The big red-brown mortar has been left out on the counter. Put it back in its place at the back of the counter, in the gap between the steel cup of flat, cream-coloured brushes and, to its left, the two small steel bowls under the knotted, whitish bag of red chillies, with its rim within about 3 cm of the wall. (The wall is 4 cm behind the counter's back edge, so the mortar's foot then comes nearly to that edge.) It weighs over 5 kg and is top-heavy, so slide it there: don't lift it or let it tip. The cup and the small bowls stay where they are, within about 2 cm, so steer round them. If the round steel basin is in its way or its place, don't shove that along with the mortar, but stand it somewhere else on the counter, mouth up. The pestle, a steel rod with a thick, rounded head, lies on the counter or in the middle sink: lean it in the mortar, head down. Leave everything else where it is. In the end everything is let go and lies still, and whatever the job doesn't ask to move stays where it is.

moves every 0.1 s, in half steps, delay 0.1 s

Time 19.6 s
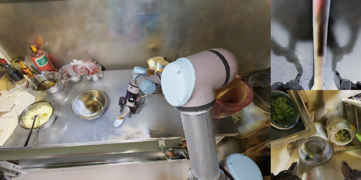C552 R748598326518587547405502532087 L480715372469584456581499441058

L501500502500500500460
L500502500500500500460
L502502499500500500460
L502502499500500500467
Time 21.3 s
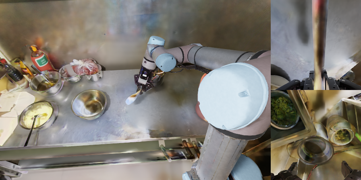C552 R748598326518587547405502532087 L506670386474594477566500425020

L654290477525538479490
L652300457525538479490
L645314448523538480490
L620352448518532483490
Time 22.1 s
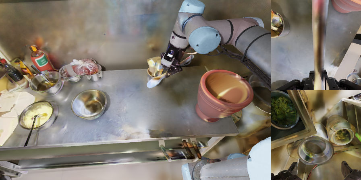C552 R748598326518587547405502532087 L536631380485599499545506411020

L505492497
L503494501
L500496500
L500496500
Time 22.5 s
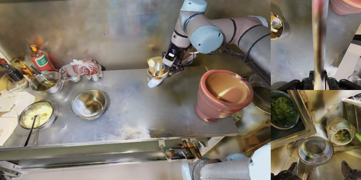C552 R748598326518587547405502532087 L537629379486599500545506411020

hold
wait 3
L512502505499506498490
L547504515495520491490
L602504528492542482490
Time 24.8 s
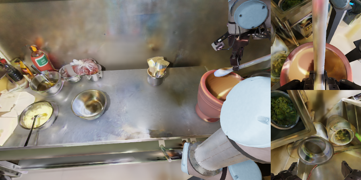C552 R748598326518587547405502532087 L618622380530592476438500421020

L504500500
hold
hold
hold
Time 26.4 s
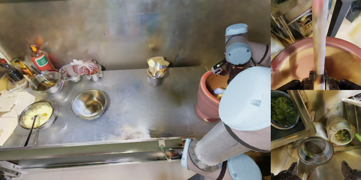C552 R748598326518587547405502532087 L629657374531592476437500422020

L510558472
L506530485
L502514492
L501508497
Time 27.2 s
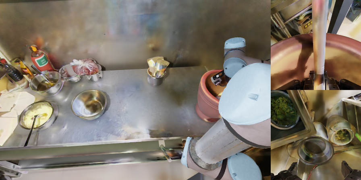C552 R748598326518587547405502532087 L631667370531592476437500422020

hold
L500500500
L500502500
L500504500
L500506500
L500508500
L500508500
L500510500
L500510500
L500510500
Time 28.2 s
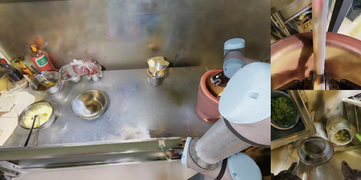C552 R748598326518587547405502532087 L631668370531592475437500422020

L500508500
L500508500
L500508500
L500508500
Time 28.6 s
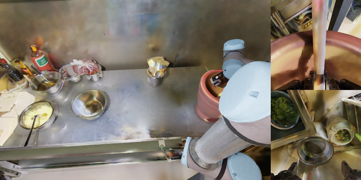C552 R748598326518587547405502532087 L631669370531592475437500422020

L500506500
L500506500
L500500500
hold
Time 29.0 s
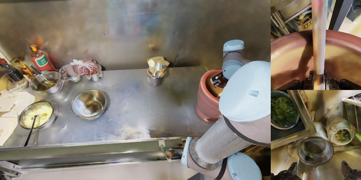C552 R748598326518587547405502532087 L631669370531592476437501422020

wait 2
L500498500500500500540
L500498500500500500540
L500496500500500500540
L500496500500500500540
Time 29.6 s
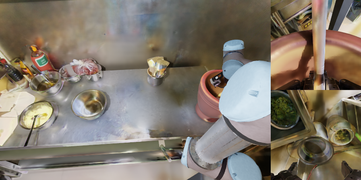C552 R748598326518587547405502532087 L631669370531592475437500422020

L500496500500500500540
L501498502500500500540
L501498502500500500527
L500500500500500500518
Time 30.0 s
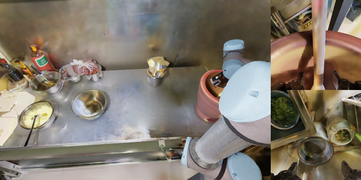C552 R748598326518587547405502532087 L631669370531592475437500422061

L500500500500500500517
L500502500500500500509
hold
hold
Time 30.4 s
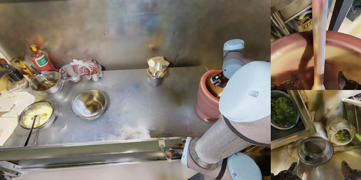C552 R748598326518587547405502532087 L631669370531592475437500422079

L504482503506500499500
L513434511522498499500
L525368516543494495500
L531310515560490490500
L533282509567488486500
L526302502559488486500
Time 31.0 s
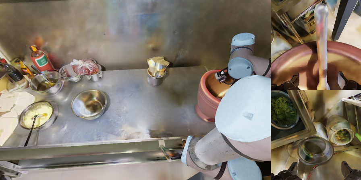C552 R748598326518587547405502532087 L634656372533594490439513422079

L517356498542492489500
L510408497526494493500
L505450497513496495500
L502474499507498496500
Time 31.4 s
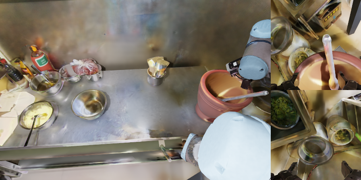C552 R748598326518587547405502532087 L636637372537592510443531424079

L502488499
L500494500
hold
hold
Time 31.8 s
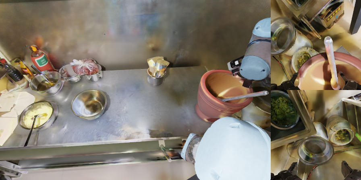C552 R748598326518587547405502532087 L636635372538592512444533424079

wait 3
L512502509498498505500
L545500532497492515500
L597498561498484529500
L656494585502476538500
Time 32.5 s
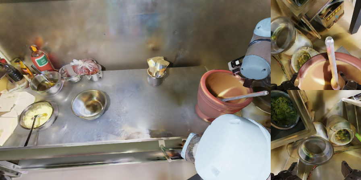C552 R748598326518587547405502532087 L638635373536592512444532423079

L703494591508472544500
L722494584514472542500
L697496563517476534500
L643496540513484523500
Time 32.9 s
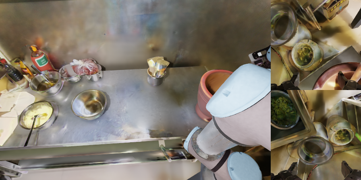C552 R748598326518587547405502532087 L658635383519597516448524418079

L589498522509490513500
L549498510506496506500
L525498504
L513498502
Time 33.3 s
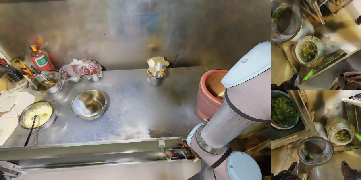C552 R748598326518587547405502532087 L672635387511597521450524416079

L507498501
L503498501
hold
hold
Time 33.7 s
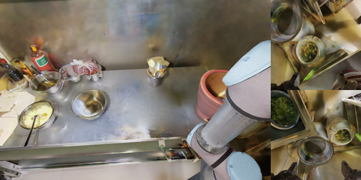C552 R748598326518587547405502532087 L673634387510597522450524417079

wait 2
L497514499497496504500
L494552497493488516500
L486608492486478533500
L475670484482466555500
L456720474482456576500
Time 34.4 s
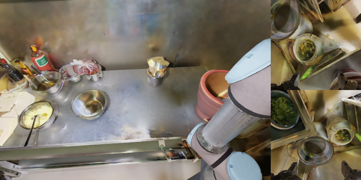C552 R748598326518587547405502532087 L672640387504598519453519414079

L434750463488450594500
L441700467492460577500
L423698460501462589500
L410690456509466595500
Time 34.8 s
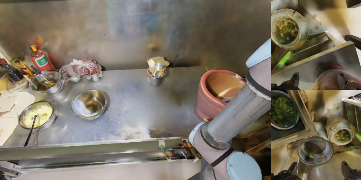C552 R748598326518587547405502532087 L667667384469594510467499406079

L397686454518470604500
L391670455525478607500
L396644461530486600500
L410610469529496587500
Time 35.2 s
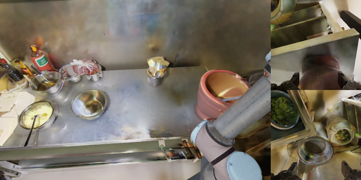C552 R748598326518587547405502532087 L655689378432573508481494402079

L433576478524500564500
L457546487517502543500
L473526492509502525500
L486514496505502513500
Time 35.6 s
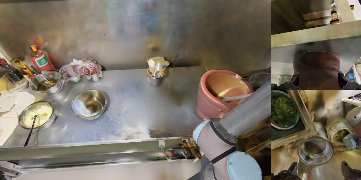C552 R748598326518587547405502532087 L647699375414549514484499401079

L492508498503500505500
L497504499
L497502499
hold
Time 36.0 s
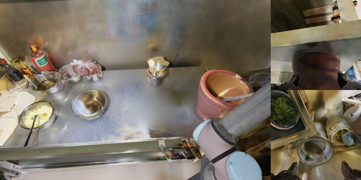C552 R748598326518587547405502532087 L645701375412546515484500401079

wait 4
L494500501
L485502501498502501500
L483502502
L480500504
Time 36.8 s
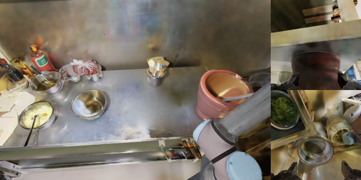C552 R748598326518587547405502532087 L644701375412545515484500401079

L480500504
L480498504
L481498503
L484498504
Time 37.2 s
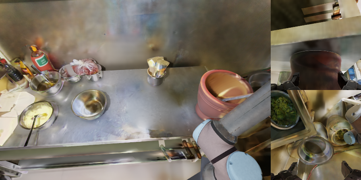C552 R748598326518587547405502532087 L642701375412545515483499401079

L486498503
L488498502
L488500502
L488500502
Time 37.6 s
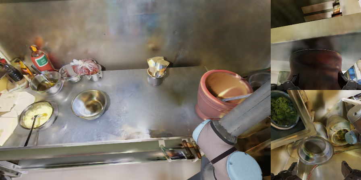C552 R748598326518587547405502532087 L640701375412545515483499401079

L489500504
L489498504
L490498503
L490498503
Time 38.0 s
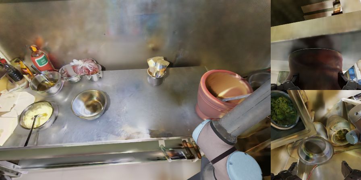C552 R748598326518587547405502532087 L639701376412545515483499401079

L490498503
L490498503
L489498501
L489498501
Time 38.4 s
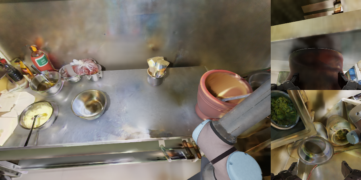C552 R748598326518587547405502532087 L638701376412545515483500402079

L489498501
L489498501
L489498501
L489498501
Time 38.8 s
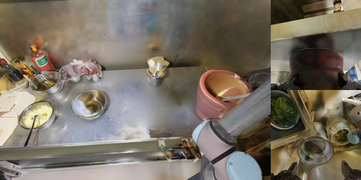C552 R748598326518587547405502532087 L637701376412545515483500402079

L489498501
L489498501
L489498501
L488498502
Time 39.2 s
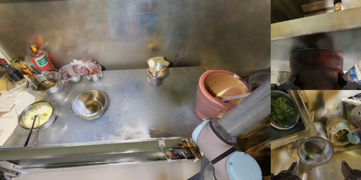C552 R748598326518587547405502532087 L637701376412545515483500402079

L490498503
L492498502
L494498501
L496498502
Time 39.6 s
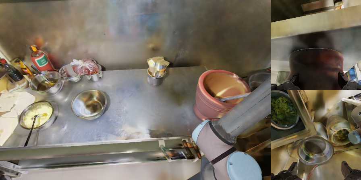C552 R748598326518587547405502532087 L636701376412545515483499401079

L496498502
L496498502
L496498502
L496498502
L496498502
L494498501
L492498502
L488496502
L483496502
L477496504
L473498506
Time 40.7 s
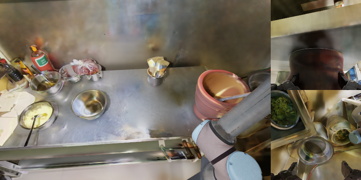C552 R748598326518587547405502532087 L635701376412545515483500401079

L469498506
L465498508
L461498508
L455498509
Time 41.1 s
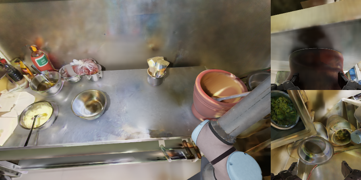C552 R748598326518587547405502532087 L631701377412545515483500401079

L452498508
L450498509501502502500
L448498510
L448498508
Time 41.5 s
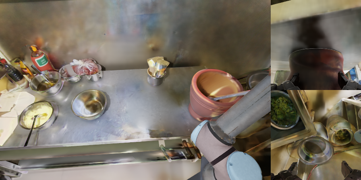C552 R748598326518587547405502532087 L627701378412545515483500401079

L452496508
L452496508
L452496508
L450498509
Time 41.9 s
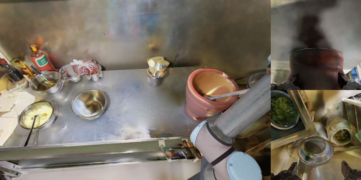C552 R748598326518587547405502532087 L621701379412545516482500402079

L448498510
L448498510500502500500
L448498510
L452498508
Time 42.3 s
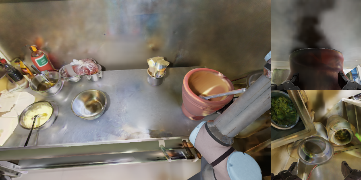C552 R748598326518587547405502532087 L616701380412545516482500402079

L452498508
L450498509
L450498509
L448498508
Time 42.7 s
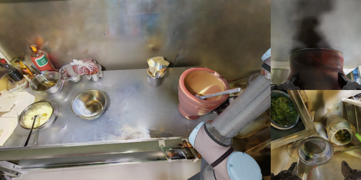C552 R748598326518587547405502532087 L610701381412545517481500402079

L448498508500502500500
L448498508
L452498508
L452498508
